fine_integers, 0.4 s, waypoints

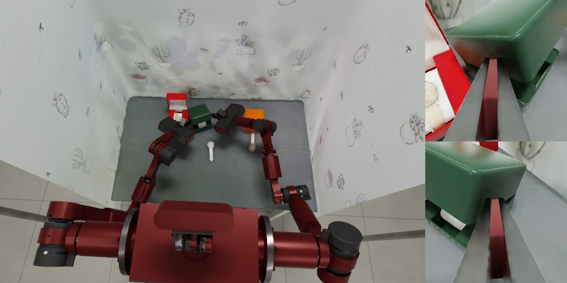R 622 -19 94, 43 70 -57, 86 -52 1, 0. L 577 106 94, 71 -39 -58, -48 -87 0, 0. Camera -16 -35 1300, 38 1 -92, 5 -100 1
62169,-1945,9352,-21294,-12027,-11150,0,57676,10607,9439,25237,-6550,13045,0

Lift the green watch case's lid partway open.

62142,-2546,9212,-21212,-12033,-11235,0,56910,10977,9108,25155,-6654,13136,0
